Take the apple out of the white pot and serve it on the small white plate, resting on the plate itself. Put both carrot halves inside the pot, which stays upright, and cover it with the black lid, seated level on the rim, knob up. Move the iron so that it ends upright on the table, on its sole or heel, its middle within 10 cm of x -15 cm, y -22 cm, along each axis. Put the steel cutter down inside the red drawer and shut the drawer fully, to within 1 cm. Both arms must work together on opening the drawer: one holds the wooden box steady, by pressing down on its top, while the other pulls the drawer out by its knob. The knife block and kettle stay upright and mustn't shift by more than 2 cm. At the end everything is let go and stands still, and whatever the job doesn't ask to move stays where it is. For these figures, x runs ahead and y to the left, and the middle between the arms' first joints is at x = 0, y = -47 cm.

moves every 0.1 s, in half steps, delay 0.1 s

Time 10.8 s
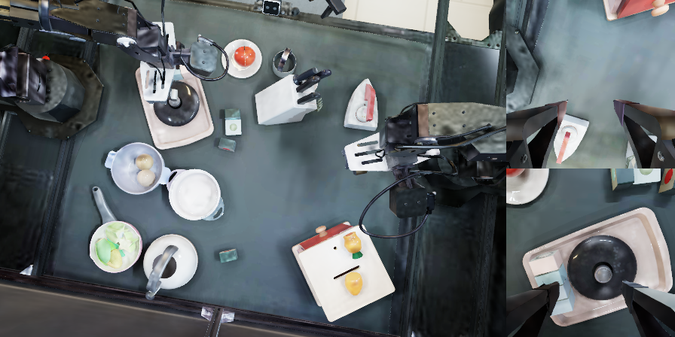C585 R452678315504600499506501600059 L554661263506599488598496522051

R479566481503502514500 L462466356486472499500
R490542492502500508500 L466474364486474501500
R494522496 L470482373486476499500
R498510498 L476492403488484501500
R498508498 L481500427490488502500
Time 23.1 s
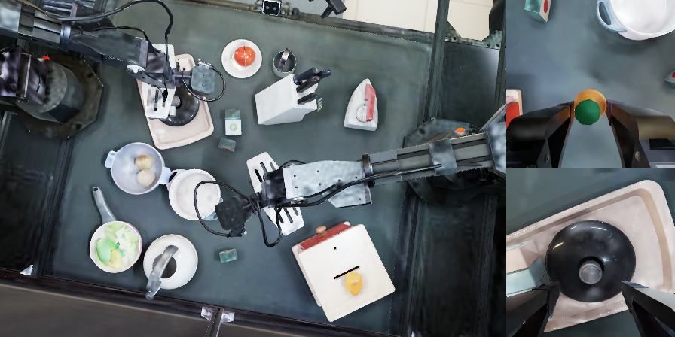C585 R449686313498600500506500600059 L499672251485598491541498409028

L347482515500532502490
L345500519500532504490
L359520518500530504490
L373526518500528504490
L407526516500522504490
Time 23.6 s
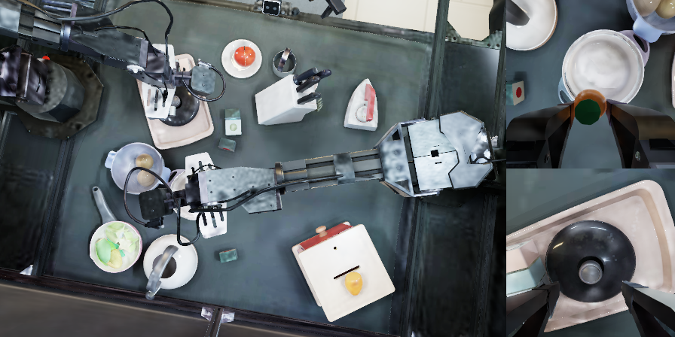C585 R449686313498600500506500600059 L469677252485599495521498402028

L435520515500518506490
L463500512500512506490
L479486511500506506490
L487476511502504506490
L489474512502504508490
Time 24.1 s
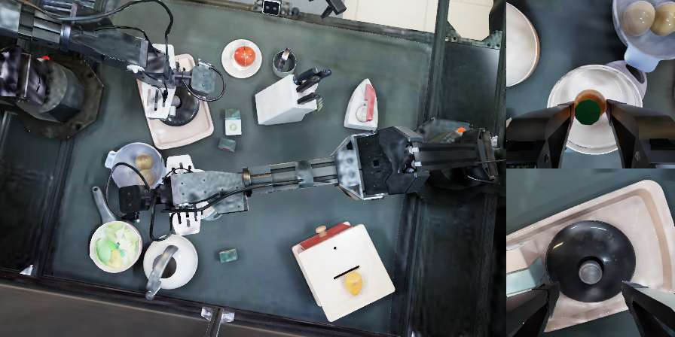C585 R449686313498600500506500600059 L462683252485599496515498401028

L489474514500504506490
L491476512500504506490
L494476510500504506490
L494480506
L498484504
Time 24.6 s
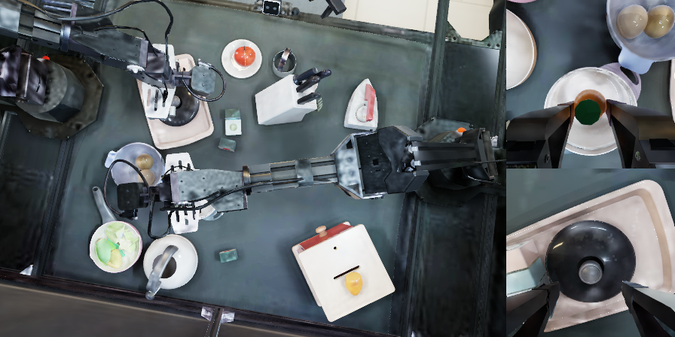C585 R449686313498600500506500600059 L461682254483599496513498401028

L500486502
L500490502
hold
hold
hold
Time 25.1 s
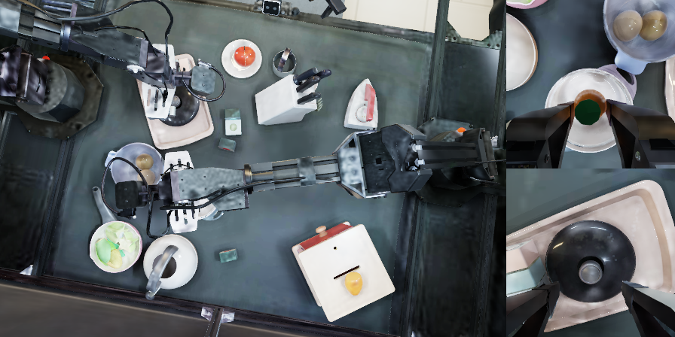C585 R449686313498600500506500600059 L461680254482598496513498401028

L502516500
L502534500
L502548500
L502552500
L500544500
L500536500
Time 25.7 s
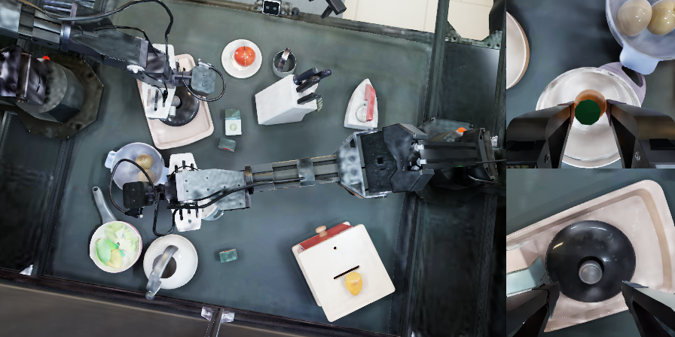C585 R449686313498600500506500600059 L461688254482598496513499401028

L502534500
L502536500
L502528500
L502522500
L502518500500500496514
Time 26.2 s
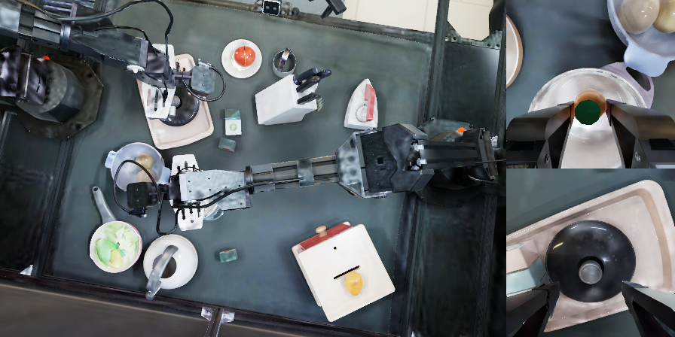C585 R449686313498600500506500600059 L461691254481598496513499401028

L502516500500500496512
L502518500500500498507
L500518500
L502518500
L504514500
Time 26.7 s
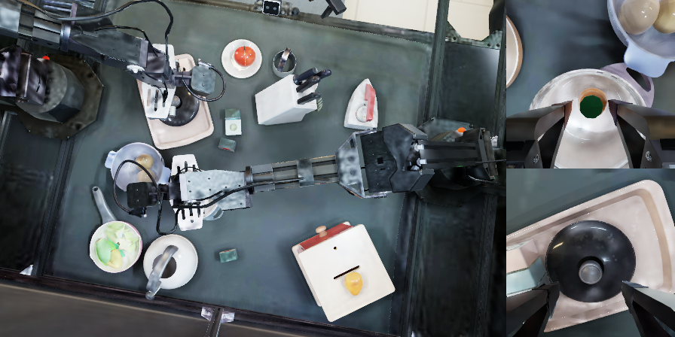C585 R449686313498600500506500600059 L461692254481598496513499401039

L504512500
L502508498
L506486500
L510460500
L518432499
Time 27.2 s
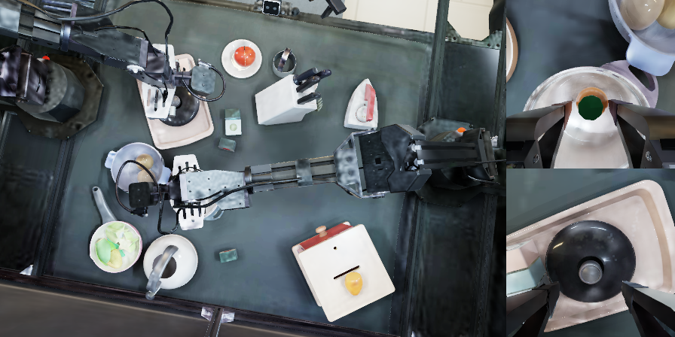C585 R449686313498600500506500600059 L462693254483599497513499401039

L518404499500502504500
L531398487500512506500
L547410478500522504500
L576418457502532504513
L597422438502538506513
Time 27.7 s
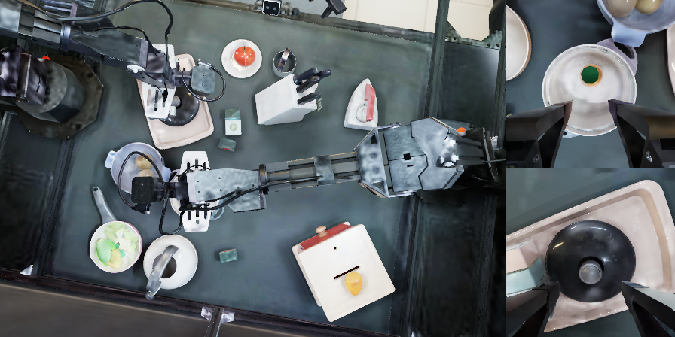C585 R449686313498600500506500600059 L471679253484599499497499400044

L613428425502542506507
L621436423502544506500
L625446427502544506500
L625450431502544504500
L625456431502546504500
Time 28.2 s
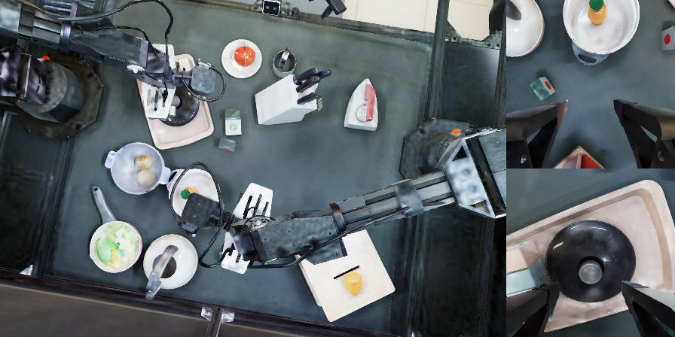C585 R449686313498600500506500600059 L497667236482598507459499409051

L627460433504546502500
L629464434504546502500
L629468436504544502500
L629472436504546502500
L631476436504546500500
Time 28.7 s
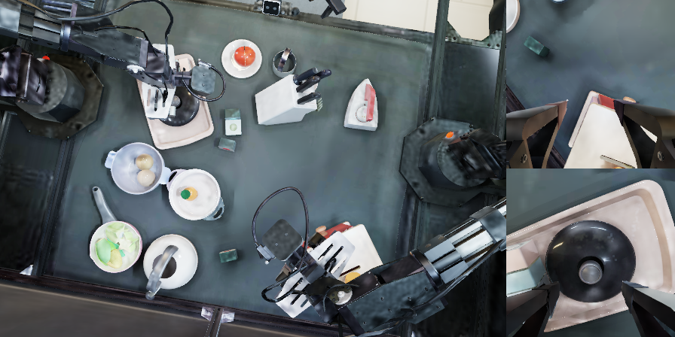C585 R449686313498600500506500600059 L524659221484598515425498433051

L623486441504542500500
L612492447504538500500
L586504464504528498500
L563510475504518498500
L534508491504508500500
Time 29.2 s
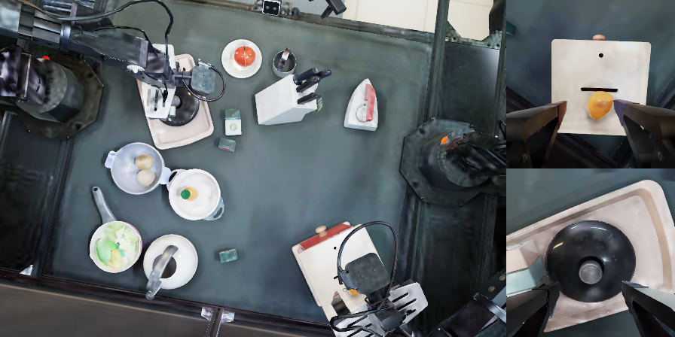C585 R449686313498600500506500600059 L545658209488597519409497458051

L516506499
L508504502
L504502504
L502500504
L504500504
hold
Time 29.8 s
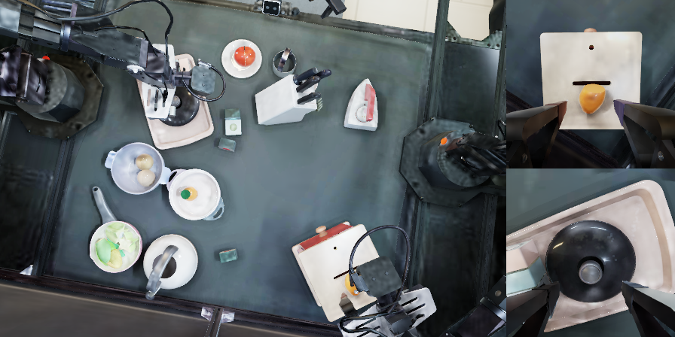C585 R449686313498600500506500600059 L547659208488597520409497459051

hold
hold
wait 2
L498514504
L498528506
R502518500 L496538508
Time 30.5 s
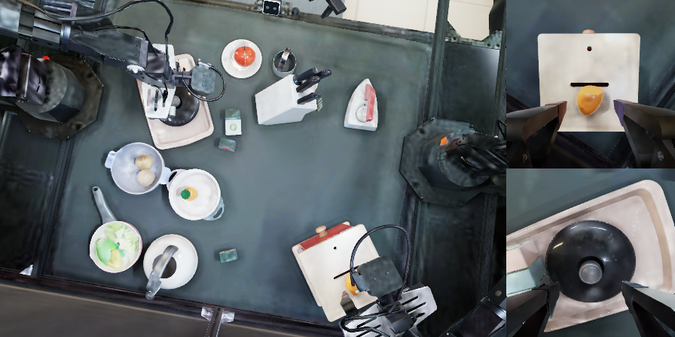C585 R449686313498600500506500600059 L547660209488597521409498458051

R502540500 L494542510
R500548500 L491540512
R498548500 L491536512
R498530500 L492524508
R496514500 L494516506
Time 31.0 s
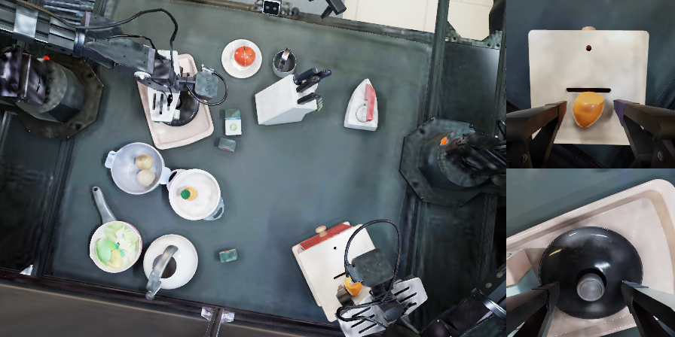C585 R450694313499600500506500600059 L547666210487597520410497457051

R496504500 L496512504
R496504500 L496512504
R496504500500502502460 L496510504502504496466
R496504500500502502460 L496508504502502498466
R496504500500500502463 L496502502500502498479
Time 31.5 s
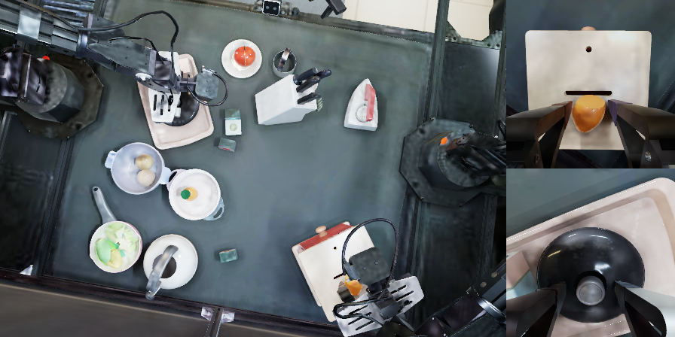C585 R450695313498600500507500600028 L546668211488597521409498458029

R498500500500500500482 L498502500500500500489
R496502502500500502485 L498500500500500500489
R498502500500500502485 L498500500500500500490
R496502500500500502485
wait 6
R498504500
R498502500
L494482504500496500490
L488464507500492498490
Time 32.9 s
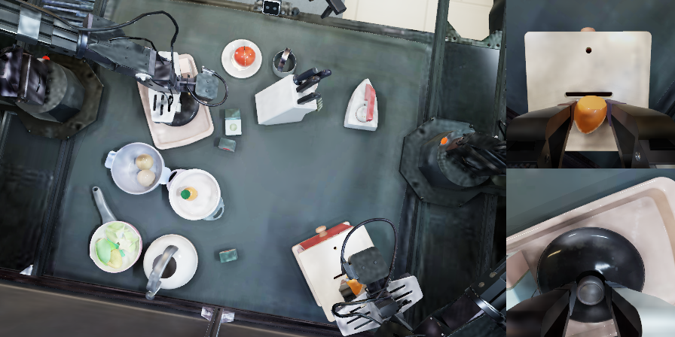C585 R450695313498600500507500600026 L546668211489597521409499458028

L457460522498478498490
L430462535496466498490
L402476552496456498490
L383486561494450498490
L375500563494446496490
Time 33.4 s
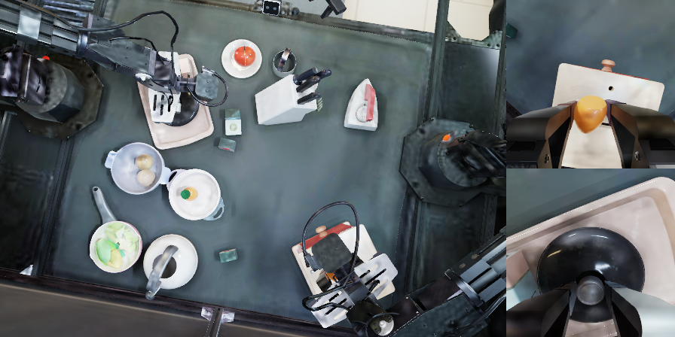C585 R450695313498600500507500600026 L530663221488598518425503434028

L373506565494446496490
L375510561494446498490
L375514559492446498490
L375516557492446498490
L373516557492446498490
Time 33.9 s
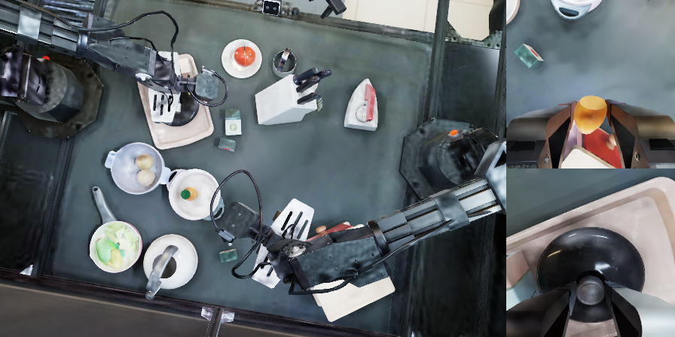C585 R450695313498600500507500600026 L503669238490599509461505408027

L375518557492446498490
L376520555494446498490
L386522551494450498490
L396524542494452498490
L423516525494464500490
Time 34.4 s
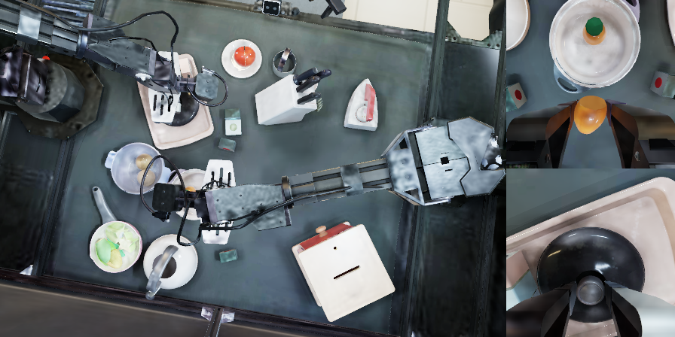C585 R450695313498600500507500600026 L477678253494600502501503400027

L446510510494474502490
L470494497496486504490
L485482485496492506490
L493474484496496508490
L493474484496496508490
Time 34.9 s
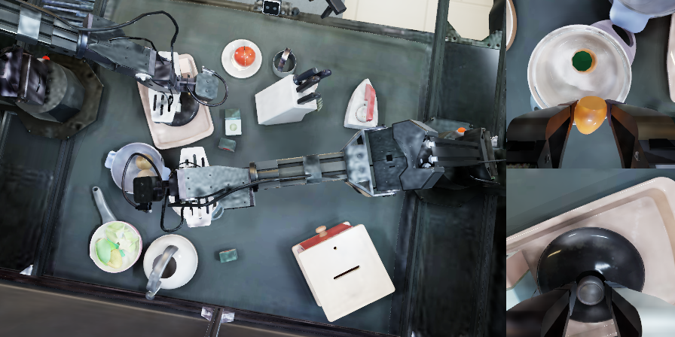C585 R450695313498600500507500600026 L471683257496600501511501401027

L493474484498496506490
L497472484498496506490
L497476486498498506490
L497478486498498506490
L498482490
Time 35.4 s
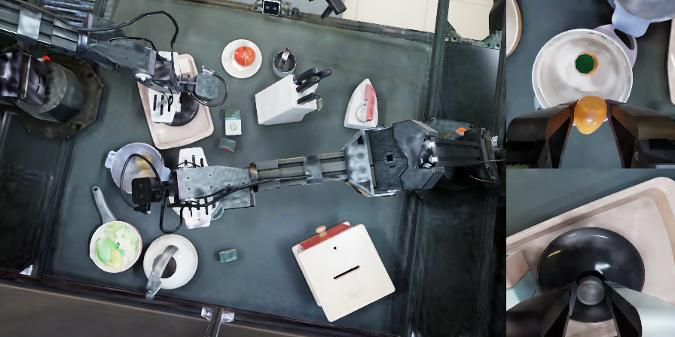C585 R450695313498600500507500600026 L470681256494600499511500401027

L500486494
L502494496
hold
hold
hold
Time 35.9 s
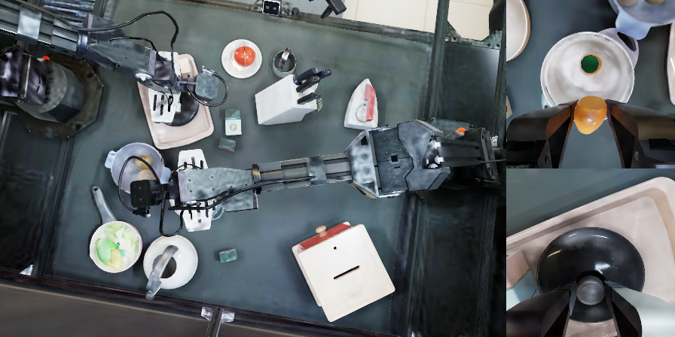C585 R450695313498600500507500600026 L470680255493600499512500401027

L500518500
L498540500
L498548500
L500548500
L502550500
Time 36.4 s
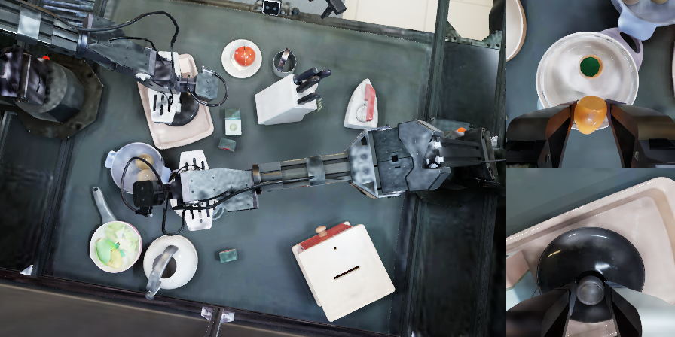C585 R450695313498600500507500600026 L470684255492600499512500401027

L502550500
L504540500
L506534502500500494490
L504528500500500494514
L506528502500500494511
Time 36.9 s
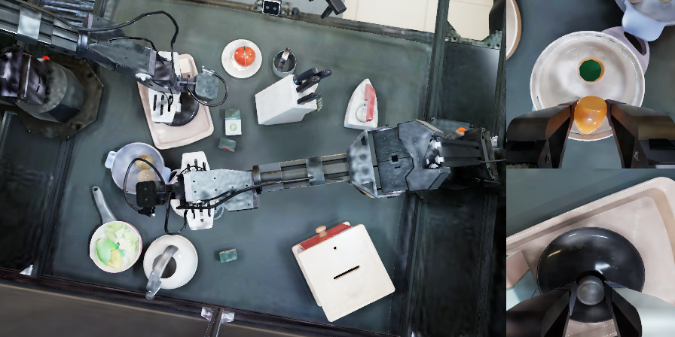C585 R450695313498600500507500600026 L470687255491600499512500401030

L504526502500500494507
L502524502
L502518502
L500508502
hold
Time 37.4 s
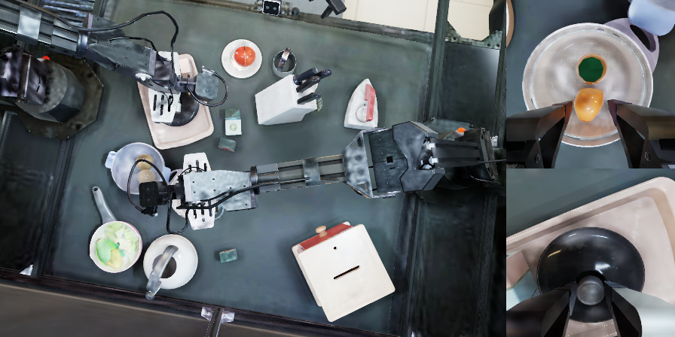C585 R450695313498600500507500600026 L471691255494600499512500401038

hold
L502478502
L504454502
L512430501498490502500
L518410497494478508500
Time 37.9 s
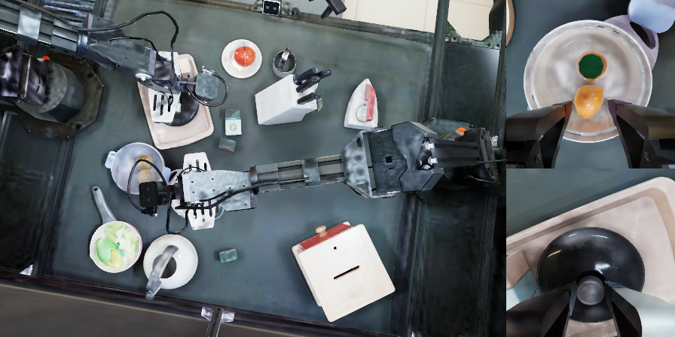C585 R450695313498600500507500600026 L472688255496600499515499401038

R498480500 L542412490487458511507
R498458500 L567432485483444513507
R500432498 L585452484479436515500
R508414496 L595466480477430513500
R513418479 L601476478477430513500
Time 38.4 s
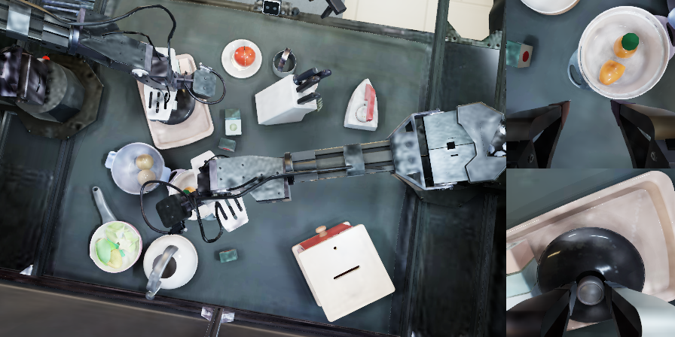C585 R449687313495600500507500600026 L485675251492598483559491419044

R516428461 L605486475476430511500
R525440421 L605488475475428513500
R535448389500502494490 L605494475476428511500
R542462366498504494490 L605498473476430509500
R540474358 L607504473478430507500
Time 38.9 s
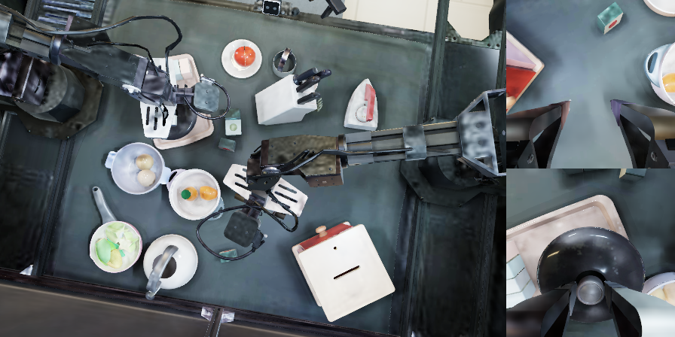C585 R453676295497600500506500600026 L507674246499593463595489470044

R542484356 L609508471478428507500
R544490356 L609512471478428507500
R540500364 L603520470478432505500
R538506374 L599524470478436503500
R530512409 L577526473484452501500
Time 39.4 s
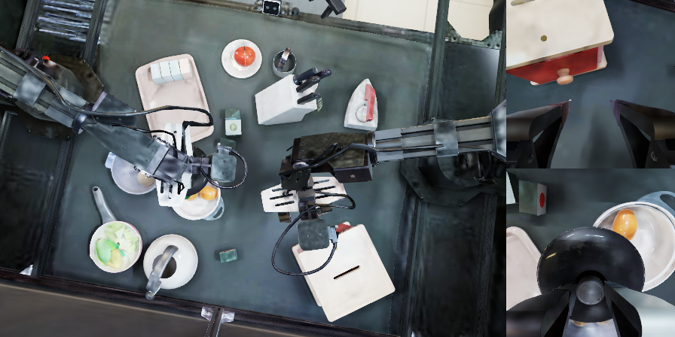C585 R461676265497600500507500600026 L527676241516586452596498528044

R525516437 L557522476488464499500
R517506469 L537516484494482498500
R513496487 L524510489496494494500
R510488494 L516508493498498494500
R508488494 L514506495
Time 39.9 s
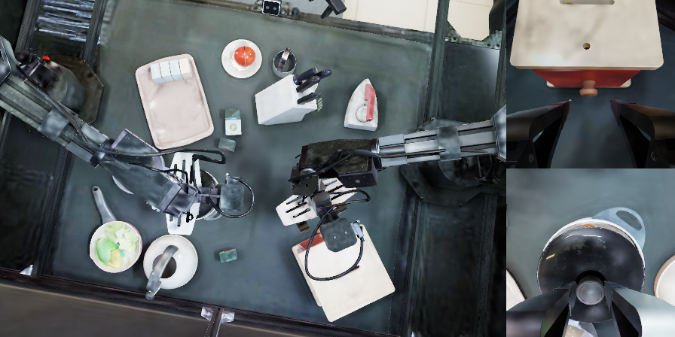C585 R463680258497600501507500600026 L532678238522585451591501542044

R508488496 L514506497
R508488496 L514506495
R506490496 L510506496
R504492496 L508504498
R502492498 L504504498
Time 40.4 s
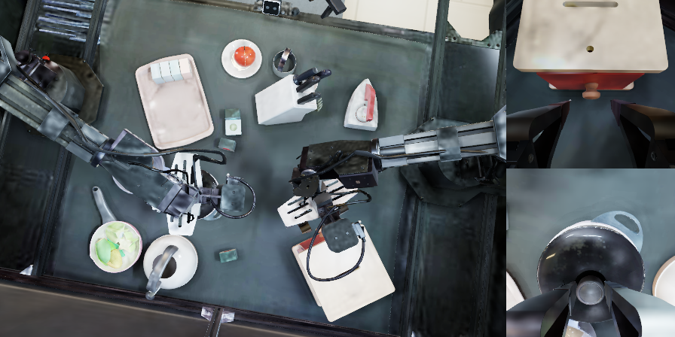C585 R464679257498600500507500600026 L533679238523584451590500543044

R500494498 L504502498
R500496500
R500496500
hold
hold
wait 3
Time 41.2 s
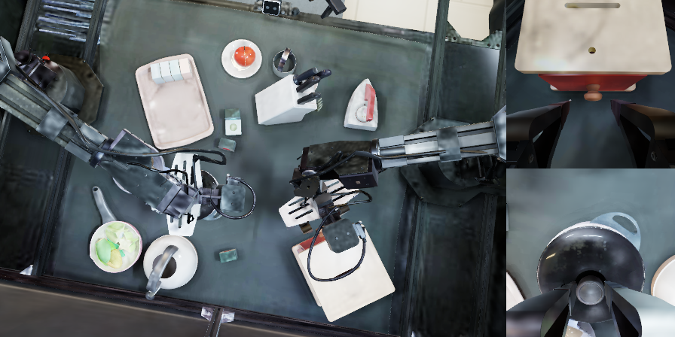C585 R464679257498600500507500600026 L534679237524584451590499543044

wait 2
R500506502
R498514502
R498518504
R496522506
R496520506
R496516506
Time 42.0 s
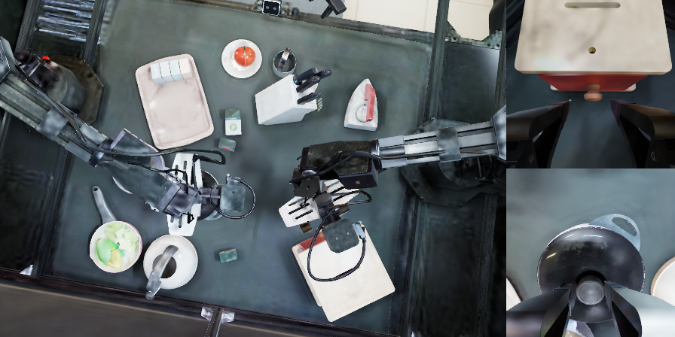C585 R464680257500600499507501600026 L534679237524584451590499543044

R496512506
R496512506
R498510506502498502527
R498510506502498502527
R498508504502500502520
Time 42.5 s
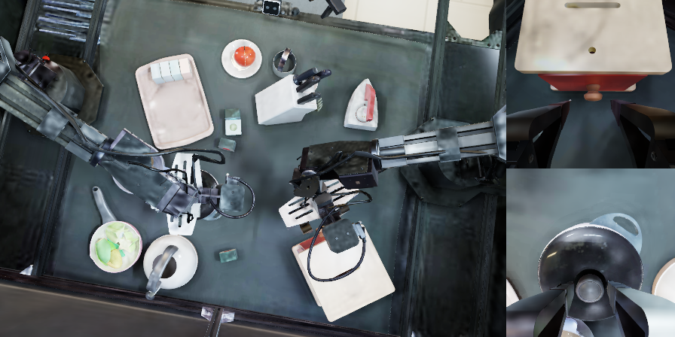C585 R464681257499600499507501600048 L534679237524584451590499543044

R500508502
R500506502
hold
hold
hold
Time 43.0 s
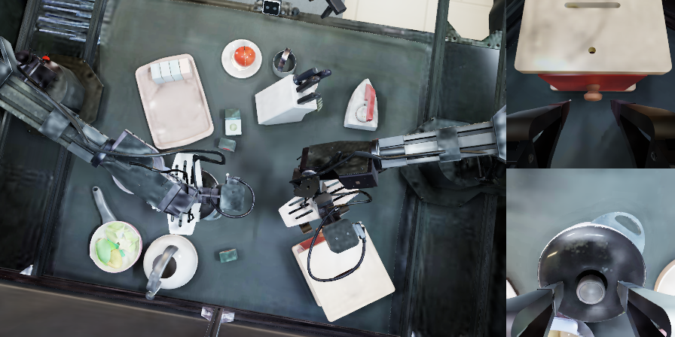C585 R463682257499600500507500600051 L534679237524584451590499543044

hold
R502478500
R502454500
R523436485503518488500
R543424472505536476500
R566428449510552464460
R581434433512562458460
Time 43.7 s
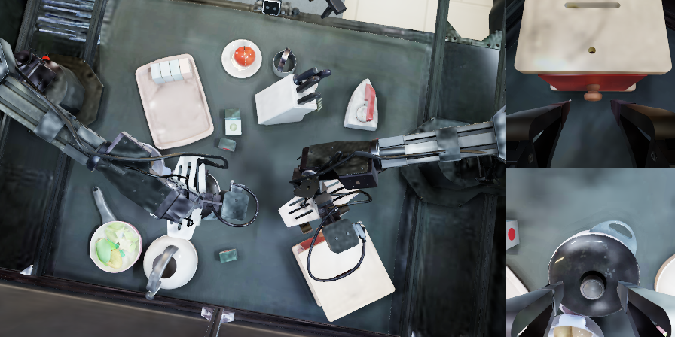C585 R470672255508600504524494597038 L534679237524584451590499543044

R591450426514566457462
R597458424516566457481
R599462424516566457500
R599462422514566457500
R602464420514566455500
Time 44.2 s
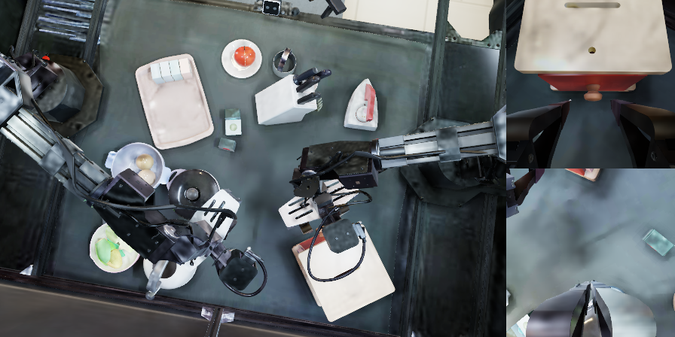C585 R492665240540592504565469570000 L534679237524584451590499543044

R602466420512566454500
R600468418512568454500
R598468416512568456500
R600470420512566456500
R603470426510564456500
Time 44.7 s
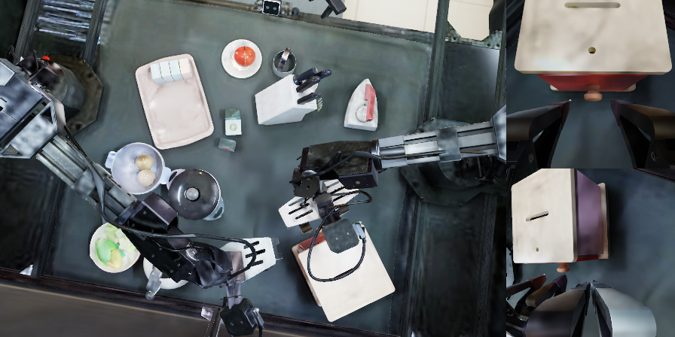C585 R514662221563576485577440522000 L534679237524584451590499543044

R605474431508562456500
R605476433508562456500
R593486438506556460500
R578494445501548466500
R552506466497530478500 L502518490
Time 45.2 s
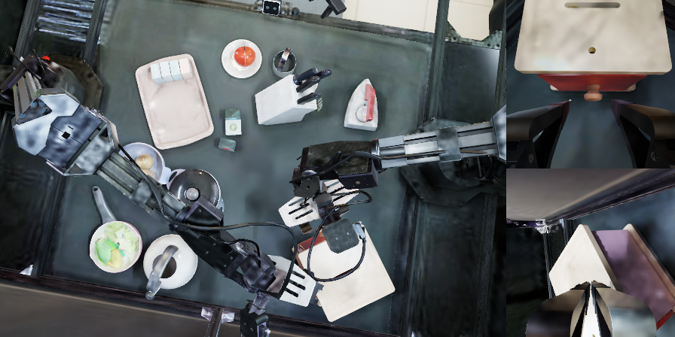C585 R534665205569560460556420477000 L534679237524584451590499543044

R531508481493516488500 L507536480
R515504487490506494500 L511542472
R508506494492500496500 L513540473
R504516498494498500500 L509524482
R502524500 L504512490
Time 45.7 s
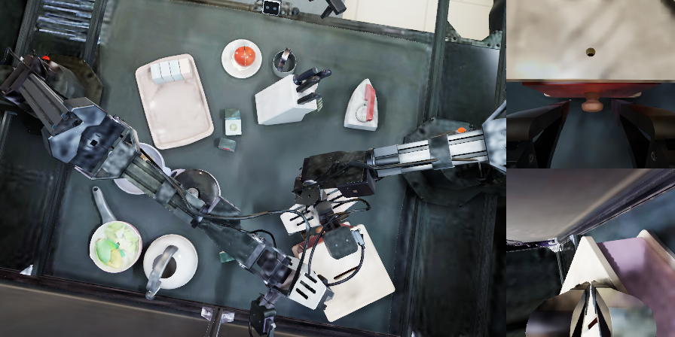C585 R538667202570553453548416476000 L535686233524584451590499543044

R500524502 L502506496
R498522504 L502504498
R496524504500498506500 L502502498498500500463
R498520504500498506500 L502502498498500500463
R496520504500498506500 L502502498500500500476
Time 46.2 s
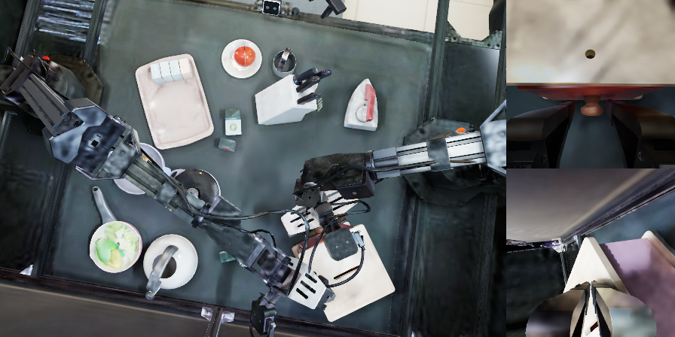C585 R539667201571552452546415476000 L535686233523584451591500542019

R496520504500498506500 L504502500500500500488
R496520504500498506500 L502502500500500500488
R496520504498498508500 L502502500500500500488
R496522504500498508500
R496522504500498508500
R496520504500498506500
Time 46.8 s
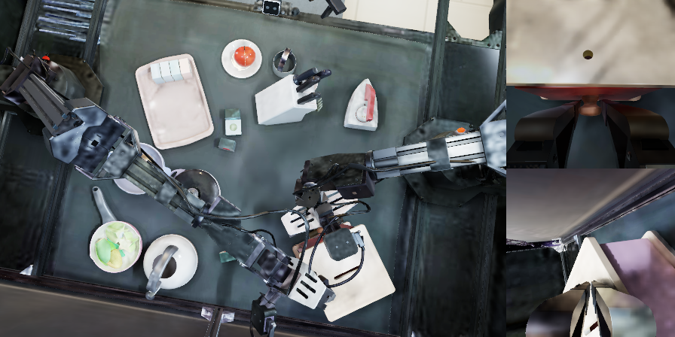C585 R539667201571552452546415477000 L535686233523584450591500542019

R494522504500498506500
R494520504500498506500
R496522504500498508500
R496520504500498508500
R496522504500498508500
